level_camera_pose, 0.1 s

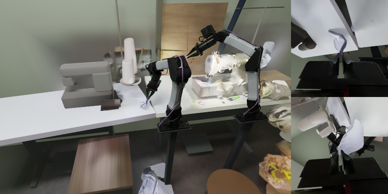R 290 416 1102, -76 62 20, 53 77 -35, 9. L 15 673 978, -26 96 5, 90 26 -34, 9. Camera 767, -1 57 82, 100 1 0
R572604526424562520553577465009 L504668495474596505590526466009

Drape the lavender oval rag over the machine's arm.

R579586532420547537536587466000 L509662493485598510596517479000
